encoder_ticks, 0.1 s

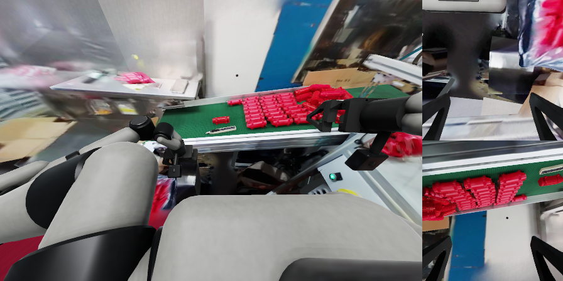R joints 46 71 124 -141 12 -68 -75, 321 -253 243, 79 1 -61, 1 100 2, 89. L joints -4 73 -7 -141 -24 -50 -91, 351 179 -23, 0 -3 -100, -3 100 -3, 89. Torso joints 440. Base. Camera 62 58 428, 69 0 -72, -1 -100 0
2574,2855,3455,440,2187,1276,1196,89,2005,2876,1970,444,1776,1479,1014,89,440,0,0,2048

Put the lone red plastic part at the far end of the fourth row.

2574,2855,3455,440,2187,1276,1196,89,2005,2876,1970,444,1776,1479,1014,89,440,10,3,2057
